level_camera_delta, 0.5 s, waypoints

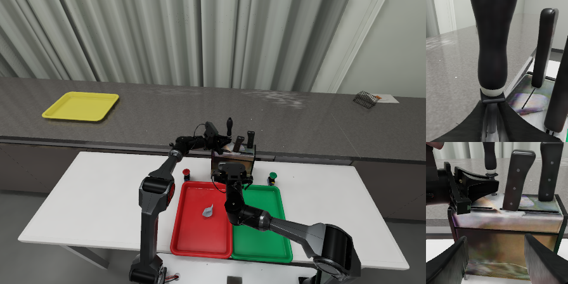R 82 631 471, 4 28 96, 100 0 -4, 48. L 74 654 648, 89 19 41, 42 1 -91, 10. Camera 894, 1 72 70, 100 -1 0

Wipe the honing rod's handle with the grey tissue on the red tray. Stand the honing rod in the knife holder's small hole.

R500500500500500500499 L501498499500501499490
